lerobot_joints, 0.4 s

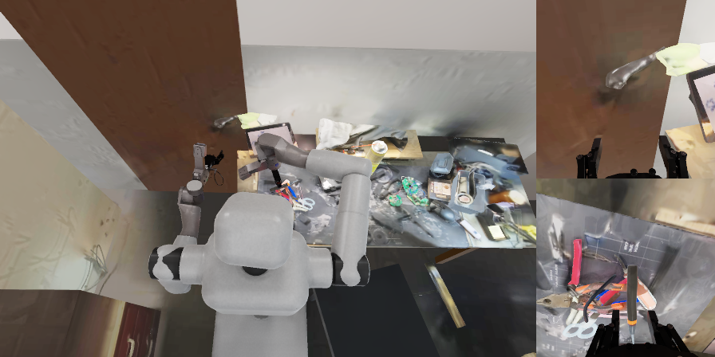R joints 92 13 -108 -78 9 50 80, 429 -63 98, -1 -20 -98, 98 21 -5, 34. L joints 1 10 2 -101 -7 28 -5, 567 236 108, 94 -14 -31, -15 -99 0, 70. Camera -164 -32 1217, 48 1 -88, 3 -100 0
{"right_j1.pos": 91.7, "right_j2.pos": 13.0, "right_j3.pos": -108.1, "right_j4.pos": -78.1, "right_j5.pos": 9.1, "right_j6.pos": 50.2, "right_j7.pos": 79.5, "right_grip.pos": 48, "left_j1.pos": 0.7, "left_j2.pos": 9.8, "left_j3.pos": 2.3, "left_j4.pos": -101.3, "left_j5.pos": -7.2, "left_j6.pos": 27.9, "left_j7.pos": -5.3, "left_grip.pos": 100}

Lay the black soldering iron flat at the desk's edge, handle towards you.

{"right_j1.pos": 93.5, "right_j2.pos": 0.5, "right_j3.pos": -121.0, "right_j4.pos": -64.4, "right_j5.pos": 20.2, "right_j6.pos": 44.7, "right_j7.pos": 79.1, "right_grip.pos": 46, "left_j1.pos": 0.7, "left_j2.pos": 9.8, "left_j3.pos": 2.3, "left_j4.pos": -101.3, "left_j5.pos": -7.2, "left_j6.pos": 27.9, "left_j7.pos": -5.3, "left_grip.pos": 100}
